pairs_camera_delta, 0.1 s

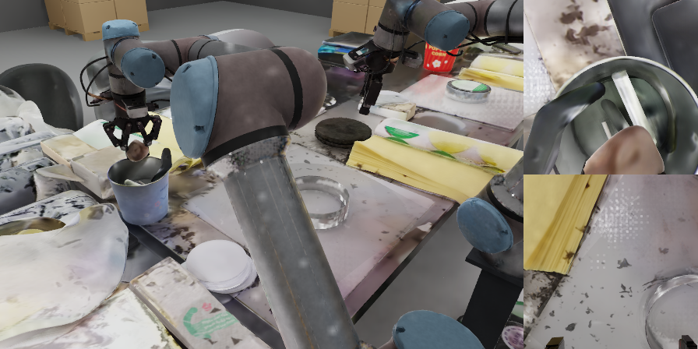R 269 -184 1086, -18 72 67, -20 64 -74, 87. L -321 -57 1050, -6 82 57, -89 21 -40, 42. Camera 669, 1 -86 -52

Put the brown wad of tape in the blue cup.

R: position x=+0 y=+0 z=+0 grip=+1 | L: position x=-1 y=+35 z=+22 rotation rx=+0.0 ry=+0.0 rz=+0.1 grip=-40
